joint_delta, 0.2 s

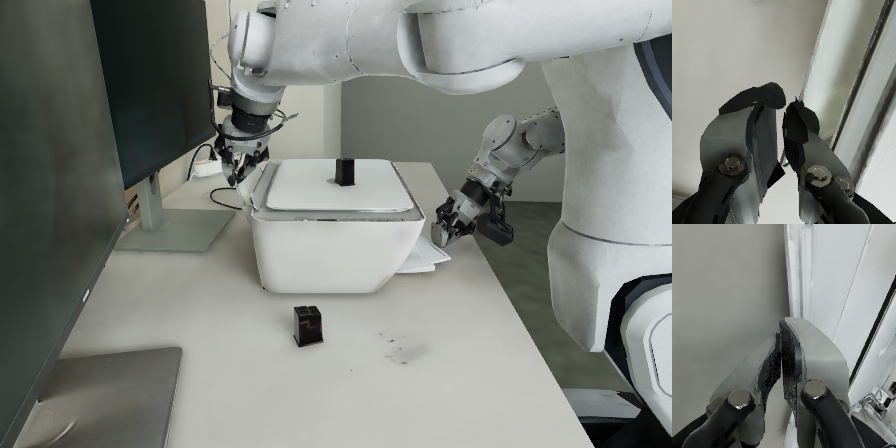R joints -127 -64 71 -136 -154 -49 29, 220 -165 21, 53 13 -84, 81 21 54, 0. L joints 5 -96 -16 -37 37 -28 -57, 603 -74 178, 33 -32 -89, -92 -33 -22, 0. Camera 384 705 393, 5 -93 -36, -100 -6 1

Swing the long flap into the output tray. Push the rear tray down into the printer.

R549479463518543489567500 L514499506504502497507500
